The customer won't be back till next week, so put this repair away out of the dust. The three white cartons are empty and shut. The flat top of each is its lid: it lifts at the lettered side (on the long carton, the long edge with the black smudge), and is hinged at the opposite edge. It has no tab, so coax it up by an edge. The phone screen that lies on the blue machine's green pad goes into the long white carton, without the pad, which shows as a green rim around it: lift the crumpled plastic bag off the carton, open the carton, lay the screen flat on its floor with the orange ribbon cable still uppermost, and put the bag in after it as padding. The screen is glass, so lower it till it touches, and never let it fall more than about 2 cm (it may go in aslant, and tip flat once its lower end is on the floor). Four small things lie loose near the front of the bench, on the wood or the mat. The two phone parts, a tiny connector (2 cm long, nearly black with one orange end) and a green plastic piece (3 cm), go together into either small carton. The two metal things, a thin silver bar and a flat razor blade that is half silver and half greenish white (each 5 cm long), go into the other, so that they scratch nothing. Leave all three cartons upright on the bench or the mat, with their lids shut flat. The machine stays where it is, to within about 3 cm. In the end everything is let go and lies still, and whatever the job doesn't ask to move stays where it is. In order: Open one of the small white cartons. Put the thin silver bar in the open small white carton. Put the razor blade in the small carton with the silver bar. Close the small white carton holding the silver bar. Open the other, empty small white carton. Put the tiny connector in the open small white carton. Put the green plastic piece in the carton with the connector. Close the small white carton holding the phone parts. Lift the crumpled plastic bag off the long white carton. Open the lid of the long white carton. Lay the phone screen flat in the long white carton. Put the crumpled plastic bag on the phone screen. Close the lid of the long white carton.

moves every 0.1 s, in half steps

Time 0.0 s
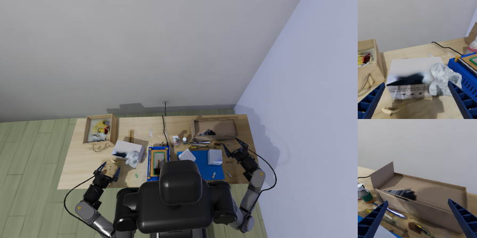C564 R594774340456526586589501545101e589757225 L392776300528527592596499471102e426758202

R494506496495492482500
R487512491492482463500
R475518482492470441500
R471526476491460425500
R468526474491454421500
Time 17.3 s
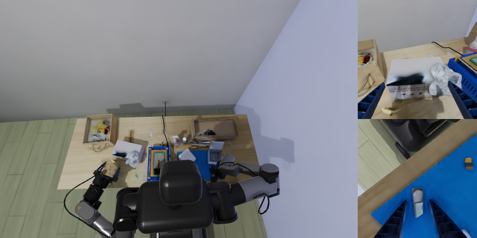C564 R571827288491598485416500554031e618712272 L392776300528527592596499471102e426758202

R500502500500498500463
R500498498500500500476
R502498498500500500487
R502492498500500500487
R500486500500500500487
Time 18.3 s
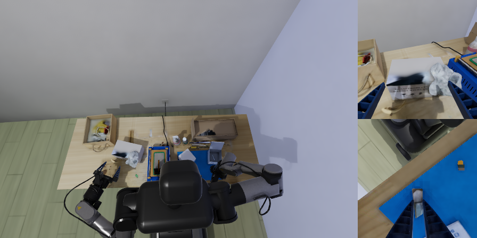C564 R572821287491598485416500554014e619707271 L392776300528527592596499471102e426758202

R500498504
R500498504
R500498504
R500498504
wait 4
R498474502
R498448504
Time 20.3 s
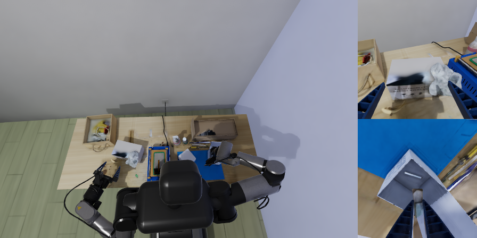C564 R574802323505598518434490574014e617702276 L392776300528527592596499471102e426758202

R500596494
R500594496
R502578494
R502562492
R500534494498500500514e496530494
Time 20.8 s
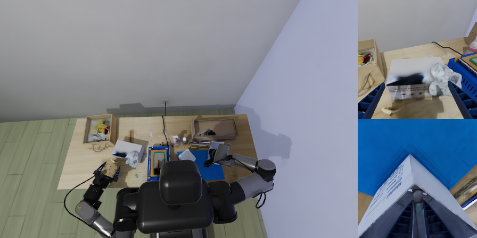C564 R574819324505598518434490575014e615715278 L392776300528527592596499471102e426758202

R498514492498500500513e500516492
R500502496500500502510
hold
hold
R498504498
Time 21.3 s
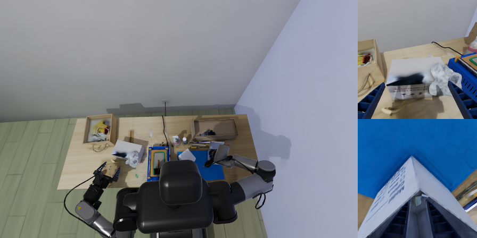C564 R574820323505598517434490575026e615716277 L392776300528527592596499471102e426758202

R498502498
hold
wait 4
R500470496
R498442494
R498416500
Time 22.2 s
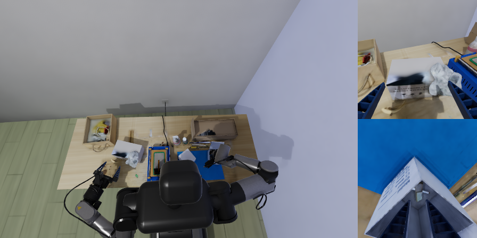C564 R574813321504599516434491575026e616712277 L392776300528527592596499471102e426758202

R496404498
R473402516502486496496
R450406531502470492500
R431406554502456498488
R428404564500450502490
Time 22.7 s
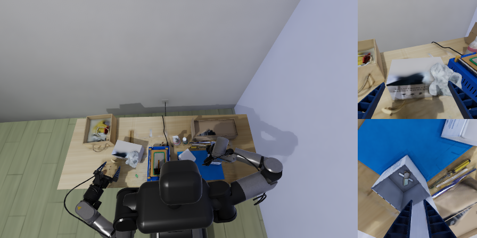C564 R565792324504599515420494560018e615703280 L392776300528527592596499471102e426758202

R455408573500456506490
R480414571497460510495
R518436565496464506500
R540456563496468502500
R559484550492470496493
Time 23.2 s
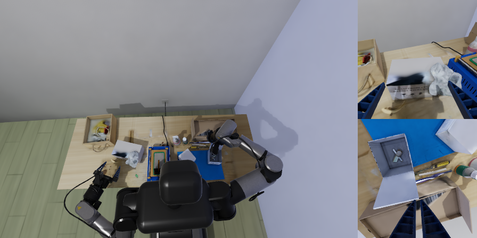C564 R565775340495600508403493522004e612699285 L392776300528527592596499471102e426758202

R568502540489470491493
R559512520489478491500e489490517
R544512507488486493500e491484513
R526504504494494494500
R506500504
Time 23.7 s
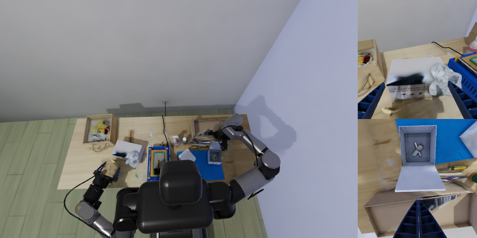C564 R576776344500600500400500507000e610699288 L392776300528527592596499471102e426758202

hold
hold
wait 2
R493520512
R487542523
R488552507
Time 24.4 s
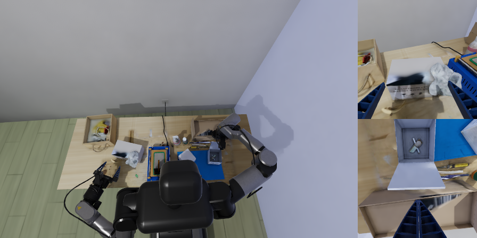C564 R575781347500600501400500507000e609701290 L392776300528527592596499471102e426758202

R495552486
R498530460e513484481
R497508444e520468471
R500490438
R496490434
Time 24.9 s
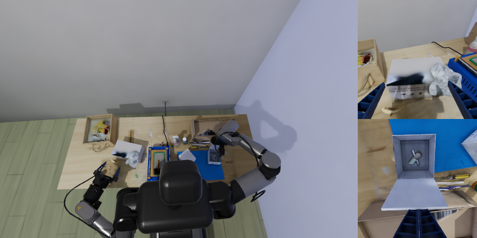C564 R573785336500600500400500507000e612698286 L392776300528527592596499471102e426758202

R498500436
R500506440
R499518444
R499528446
R499536450
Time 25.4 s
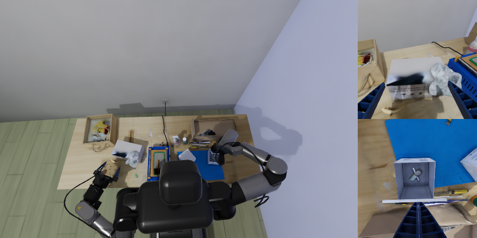C564 R573789323500600501400500507000e616694278 L392776300528527592596499471102e426758202

R499540454
R498546460
R500552466
R500548474
R497542480
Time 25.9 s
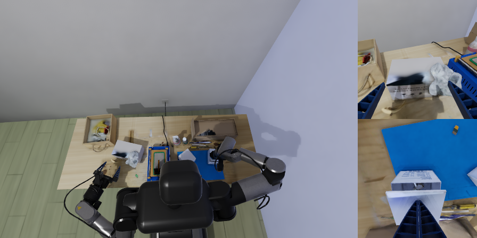C564 R572800316501600501400500507000e616697277 L392776300528527592596499471102e426758202

R497530488
R498520492
R501514488
R499512480
R499494484
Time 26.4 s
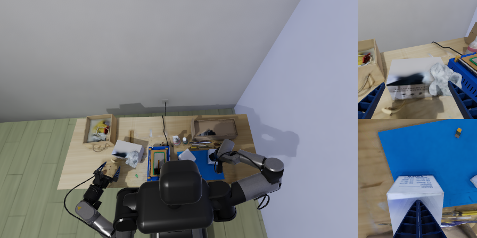C564 R572803313500600500400500507000e616699278 L392776300528527592596499471102e426758202

R501480490
R502482500
R500492504
hold
hold
R490482501500496500514
